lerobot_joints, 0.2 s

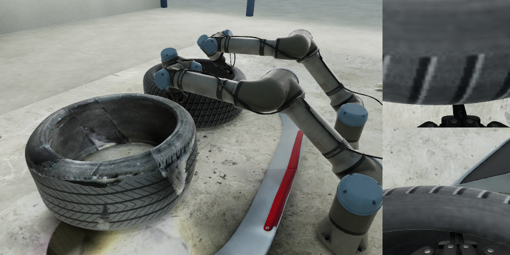R joints -91 -136 -47 -114 54 135, 680 -576 205, -40 -58 -71, -80 60 -4, 0. L joints -101 -144 -38 -83 74 72, 803 -94 161, 3 -32 -95, -99 -10 1, 0. Camera 201 1022 788, 37 -78 -51, -90 -43 0
{"right_j1.pos": -91.0, "right_j2.pos": -135.7, "right_j3.pos": -47.1, "right_j4.pos": -114.0, "right_j5.pos": 54.2, "right_j6.pos": 135.1, "right_grip.pos": 0, "left_j1.pos": -101.0, "left_j2.pos": -143.8, "left_j3.pos": -37.6, "left_j4.pos": -82.9, "left_j5.pos": 73.8, "left_j6.pos": 71.9, "left_grip.pos": 0}

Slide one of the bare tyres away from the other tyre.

{"right_j1.pos": -91.5, "right_j2.pos": -135.7, "right_j3.pos": -46.2, "right_j4.pos": -114.2, "right_j5.pos": 53.4, "right_j6.pos": 134.7, "right_grip.pos": 0, "left_j1.pos": -101.5, "left_j2.pos": -143.4, "left_j3.pos": -38.1, "left_j4.pos": -82.4, "left_j5.pos": 73.4, "left_j6.pos": 71.7, "left_grip.pos": 0}
